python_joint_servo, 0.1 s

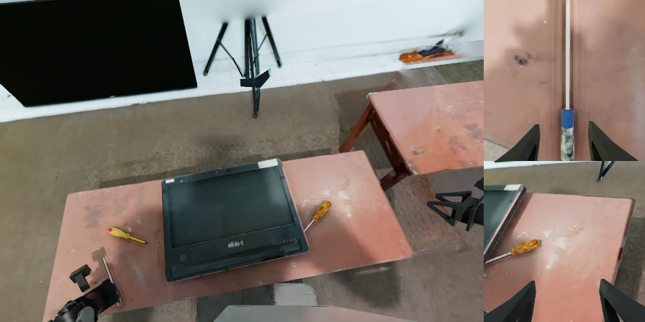R joints 33 -39 -26 95 -28 -26 57, 390 -504 229, 57 58 -58, 49 -81 -31, 55. L joints -49 14 21 -109 51 43 -22, 156 483 51, 28 18 -94, 55 -83 1, 41. Torso joints -363. Base. Camera 162 62 898, 47 0 -88, 0 -100 0
right.servo_j([0.568, -0.687, -0.457, 1.658, -0.483, -0.454, 1.000])
right.gripper.move(0.055)
left.servo_j([-0.863, 0.251, 0.372, -1.907, 0.891, 0.753, -0.381])
left.gripper.move(0.041)
torso.move(-0.363)
base.move(0.000, 0.000, 0.000)

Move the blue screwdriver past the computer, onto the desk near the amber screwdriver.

right.servo_j([0.569, -0.687, -0.457, 1.658, -0.484, -0.453, 1.000])
left.servo_j([-0.866, 0.251, 0.372, -1.907, 0.891, 0.753, -0.381])
